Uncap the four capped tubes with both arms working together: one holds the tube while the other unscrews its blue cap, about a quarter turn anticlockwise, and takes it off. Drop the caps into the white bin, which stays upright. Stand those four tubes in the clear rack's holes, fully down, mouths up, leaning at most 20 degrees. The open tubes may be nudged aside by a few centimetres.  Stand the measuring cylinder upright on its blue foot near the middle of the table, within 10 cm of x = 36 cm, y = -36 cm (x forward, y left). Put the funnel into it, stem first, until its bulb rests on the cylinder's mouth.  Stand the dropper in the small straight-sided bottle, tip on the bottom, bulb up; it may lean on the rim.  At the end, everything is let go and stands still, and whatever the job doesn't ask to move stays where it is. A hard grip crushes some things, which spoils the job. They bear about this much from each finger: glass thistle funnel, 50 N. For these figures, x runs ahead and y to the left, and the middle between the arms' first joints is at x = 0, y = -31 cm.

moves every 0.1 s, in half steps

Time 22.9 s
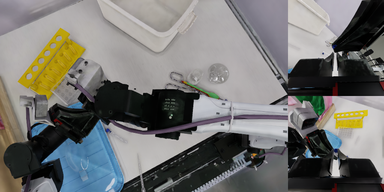C578 R465636275418549527543522588011 L471642272574495567548434443010

R497490497475454526490 L500496500
R497490497476452528490
R497490497476452528490
R499490494474452531490
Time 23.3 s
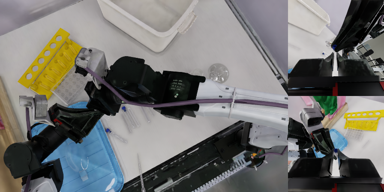C578 R464636275409542502520539590011 L471642273573495568548434442010

R499490494474454531490
R499492496474454531490
R497494497474454529490
R497494497472454529490
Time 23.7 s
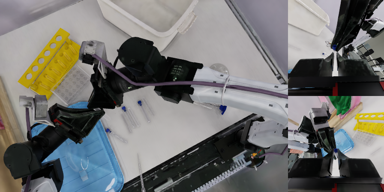C578 R464635275407529478496552585011 L471642273574494568548434442010

R500494498472454529490
R500492498472454531490
R500490498472454531490
R496484501474456529490
